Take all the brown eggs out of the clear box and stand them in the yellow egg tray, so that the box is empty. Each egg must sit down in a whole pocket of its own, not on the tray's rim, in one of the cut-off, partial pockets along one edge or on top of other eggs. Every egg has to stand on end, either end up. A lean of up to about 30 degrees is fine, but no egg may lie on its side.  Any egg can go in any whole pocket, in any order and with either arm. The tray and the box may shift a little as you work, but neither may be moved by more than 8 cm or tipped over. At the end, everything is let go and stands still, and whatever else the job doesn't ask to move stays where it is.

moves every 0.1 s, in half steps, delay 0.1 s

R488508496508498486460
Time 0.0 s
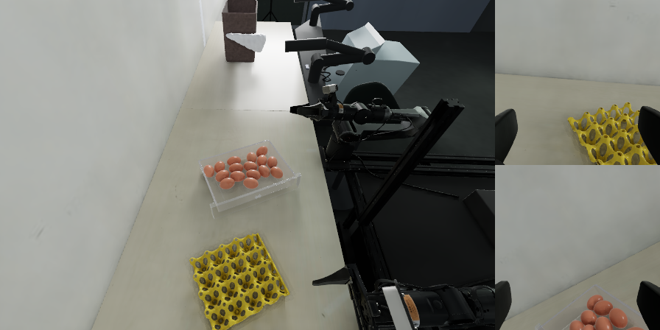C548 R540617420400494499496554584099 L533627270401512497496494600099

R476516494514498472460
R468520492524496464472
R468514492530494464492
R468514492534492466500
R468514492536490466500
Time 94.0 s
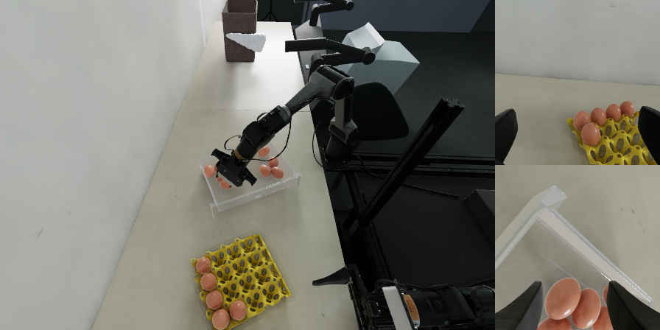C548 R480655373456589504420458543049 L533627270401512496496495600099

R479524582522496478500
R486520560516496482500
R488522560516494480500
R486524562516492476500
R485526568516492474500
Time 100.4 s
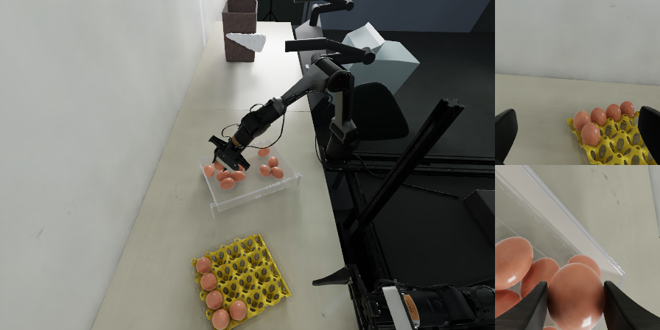C548 R474657388445583502424448538042 L533627270401512496496495600099

R508494436490490508490
R508494436488490508490
R509494430486490508490
R511494418482488510490
R508496436486490508490
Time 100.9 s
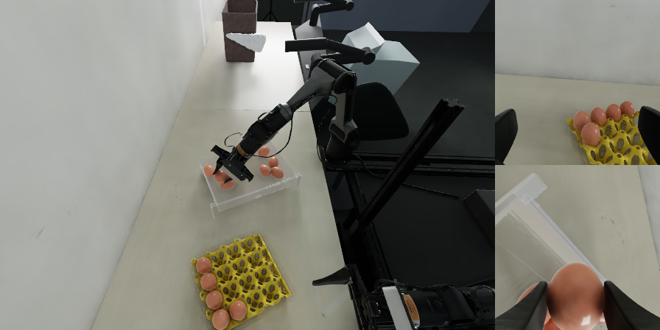C548 R477656371439579489424447537042 L533627270401512496496495600099

R508498434484490506490
R511498430482490506490
R511500418478488506490
R510504436484490504490
R510508434484490502490
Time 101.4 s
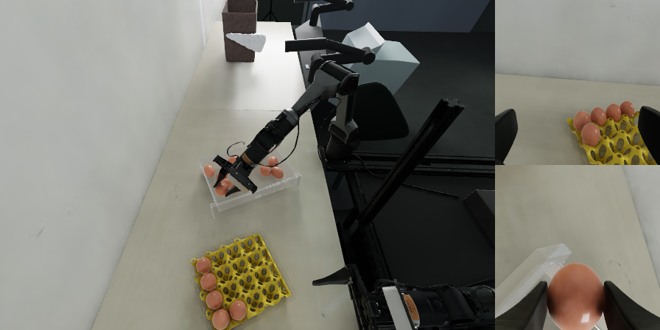C548 R479653357437573475424447538042 L533627270401512496496495600099

R511512428480490500490
R513512416476488500490
R508508434482492500490
R507504430480492502490
R505500422476490502490
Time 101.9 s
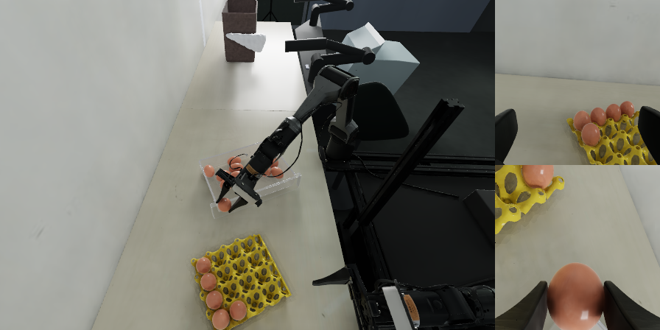C548 R482654343438568460422451539042 L533627270401512496496495600099

R505500412470490502490
R502500434478492500490
R505500432476494498490
R505500424474492500490
R507500416470490500490
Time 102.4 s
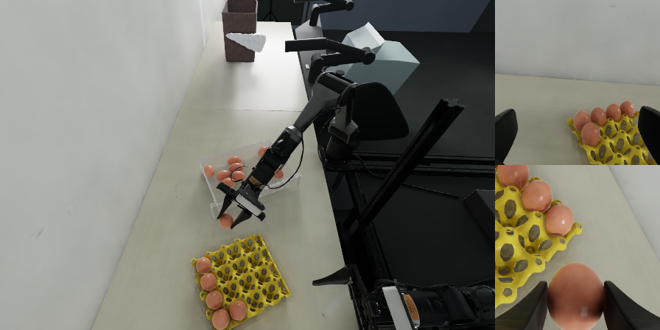C548 R483654330440560447420457542042 L533627270401512496496495600099

R509502410466488498490
R509504408462490496490
R507504422468492496490
R509506420466488496490
R509506416462488492490
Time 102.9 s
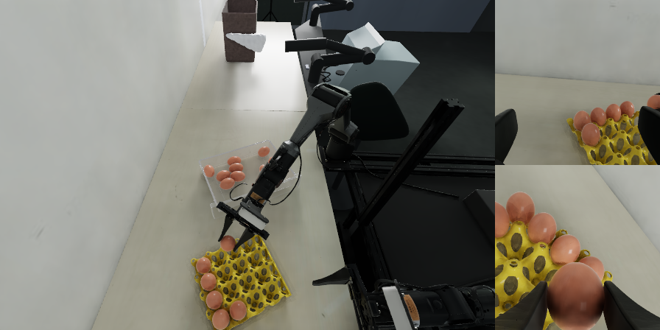C548 R486655311447546429415470544042 L533627270401512496496495600099

R506506434468492494504
R506510436468488490490
R507514432466486488493
R504512448474488490493
R506518454476488488493
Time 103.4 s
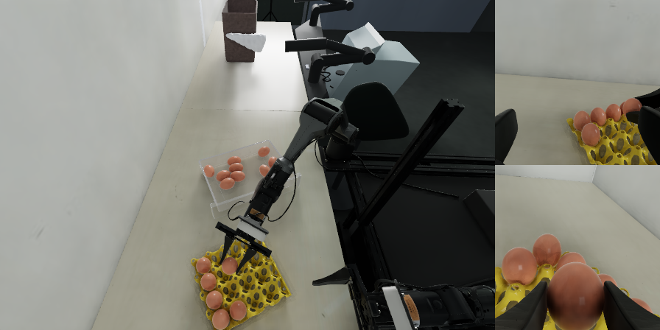C548 R488658298456533417410486542042 L533627270401512496496495600099

R504520458476488488490
R504522458476488488490
R502518470484490492490
R500518478490494494490
R498516482492496496490
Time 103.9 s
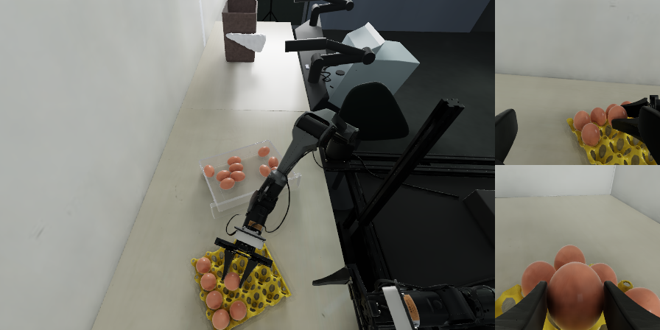C548 R490662292464527411407497537042 L533627270401512496496495600099

R498518484494496498490
R498520486494496498490
R498518488
R498516490
R496518492
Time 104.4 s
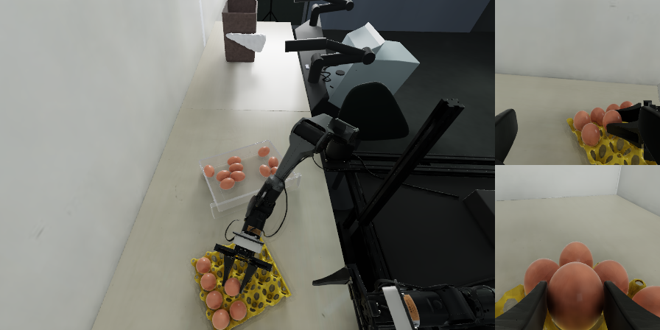C548 R490665290466525409406499535042 L533627270401512496496495600099

R496516494
R496510496
R496506496
R494502496
R494500496
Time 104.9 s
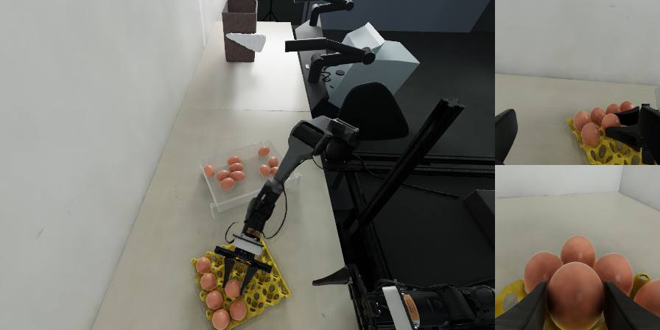C548 R490667290466525409406500535042 L533627270401512496496495600099

R496502496
R496502498
R496502498
R496500500
R498498500500500500504
R498500500500500500490
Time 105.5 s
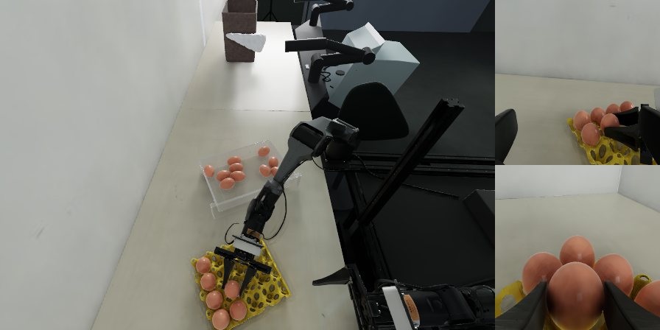C548 R490667289466524409406500535042 L533627270401512496496495600099

R498500500500500498493
R500500500502500498493
R500502500502500498493
R502502500502500500514
R500502502502500500512
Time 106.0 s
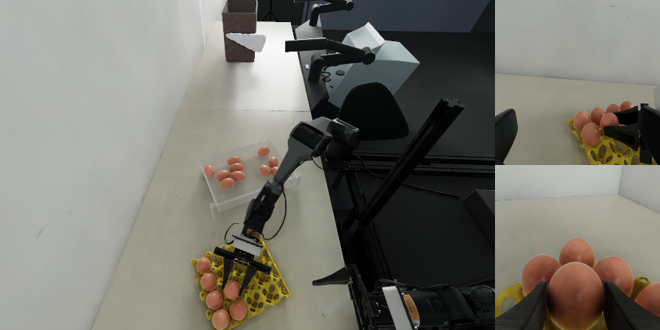C548 R490667289466524409406500535049 L533627270401512496496495600099

R500500502502500500507
R500498502
R502480508504504500500
R502462516506508500500
R506448530516518500500
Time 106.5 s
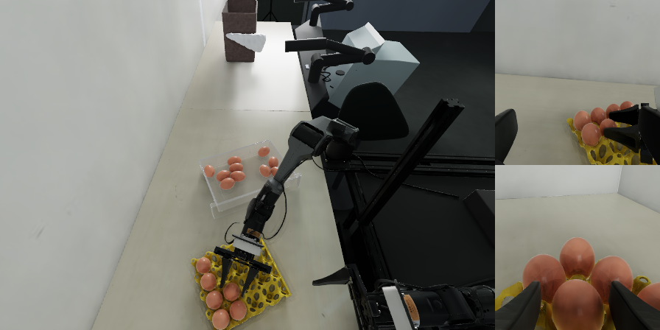C548 R490664291464527411407499537053 L533627270401512496496495600099

R508442538522524500500
R510448548528528498500
R510454554532528496500
R512462560534526492500
R514468564534526488500
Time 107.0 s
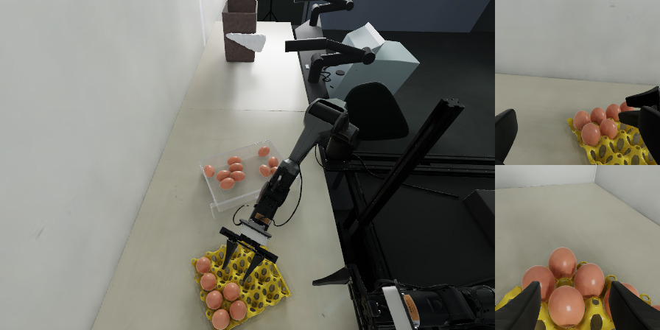C548 R492651300450543425415492552053 L533627270401512496496495600099

R510482548524518490500
R506498528514510494500
R504506514506504498500
R504510508
R504506506
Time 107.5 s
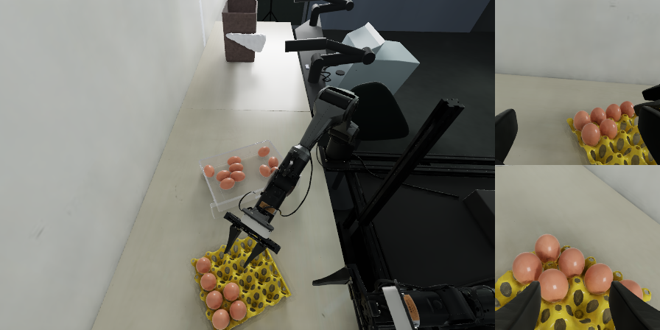C548 R492649304447549431418490556053 L533627270401512496496495600099

R506504506
R504502504
hold
hold
hold
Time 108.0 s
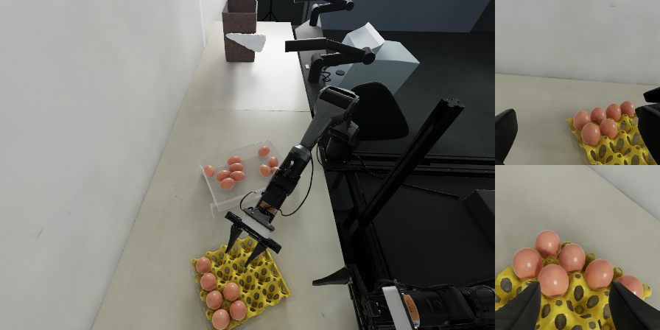C548 R493650304447550432418489556053 L533627270401512496496495600099

hold
hold
hold
R494504530508506496495
R488508560514512492495
R488508560514512492500
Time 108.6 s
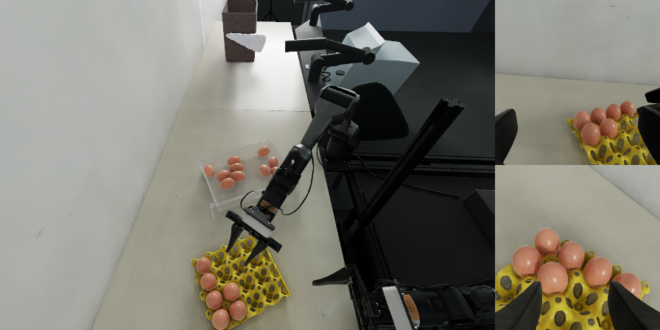C548 R493650307447553434419489557049 L533627270401512496496495600099

R481510572516518490500
R479510580518520488500
R479512586520522488500
R477512590522524486500
R477512592522524486500
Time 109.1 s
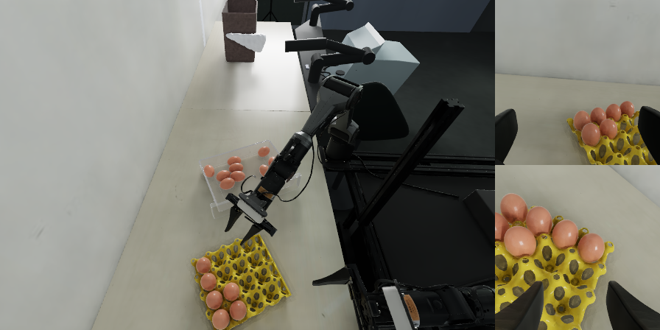C548 R490652325443566451427486567049 L533627270401512496496495600099

R479512586520522486500
R479512588520522486500
R479514590522524484500
R483512582520522484500
R481510582518522482500
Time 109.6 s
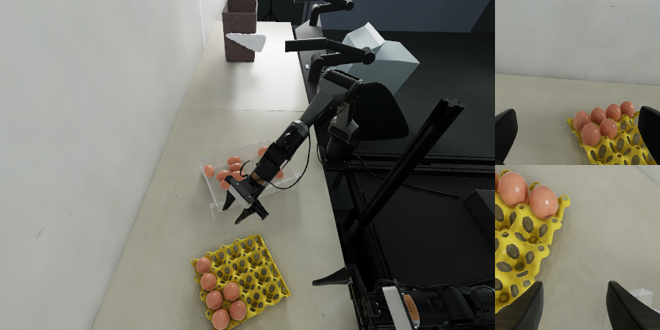C548 R487654341445577470435483574049 L533627270401512496496495600099

R477504584516524480500
R479500572514520482500
R479502574514522478500
R481506578514522474500
R484510564512518478500
